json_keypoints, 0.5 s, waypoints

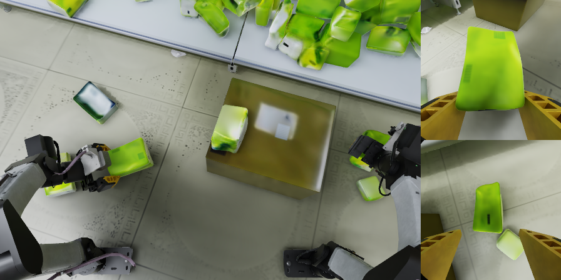R 285 -468 107, 41 -27 -87, -55 -84 0, 94. L 261 280 71, 32 -72 -62, -92 -38 -4, 70. Camera 64 -10 891, 32 1 -95, 1 -100 0
{"right": {"points": [236.5, -435.6, 211.8, 316.5, -420.4, 106.9, 253.8, -515.6, 107.2]}, "left": {"points": [222.0, 366.0, 145.5, 219.1, 262.9, 69.5, 302.1, 296.8, 73.2]}}

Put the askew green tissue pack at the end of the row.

{"right": {"points": [236.7, -435.5, 212.1, 316.6, -420.3, 107.1, 253.9, -515.5, 107.4]}, "left": {"points": [166.1, 241.5, 324.1, 203.4, 145.6, 257.6, 243.8, 174.3, 257.3]}}
